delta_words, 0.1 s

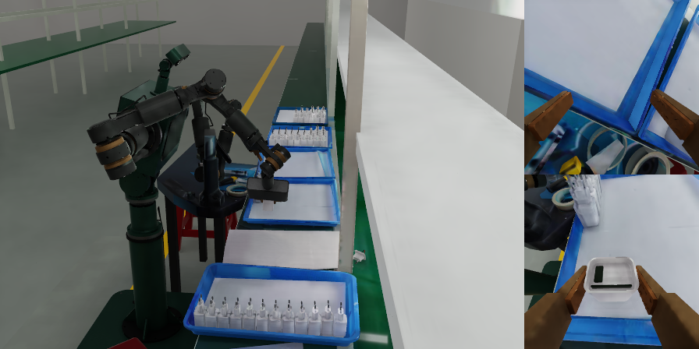R 23 763 1813, 3 69 72, 99 6 -10, 39. L 8 755 2279, 50 86 -2, 42 -27 -87, 72. Camera 836, 0 34 94, 100 0 0

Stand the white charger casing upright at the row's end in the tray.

R left 22 down 5 away 64 tipaway 9 ccw 1 tipright 3 close 11 L right 0 tipaway 0
